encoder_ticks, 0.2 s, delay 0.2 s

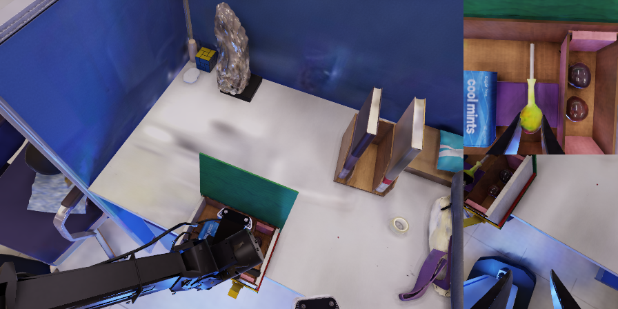R joints 27 44 34 -42 7 7, 210 -207 102, 55 19 -82, 33 -95 0, 41. L joints -50 117 88 -41 -21 -40, 319 -27 44, 42 -6 -91, -15 -99 0, 23. Camera 166 -77 747, 50 13 -86, 24 -97 0
2356,2550,2430,1568,2126,2132,41,1479,3379,3044,1584,1810,1588,23

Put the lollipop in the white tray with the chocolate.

2371,2536,2404,1604,2111,2222,0,1480,3377,3037,1591,1813,1596,34
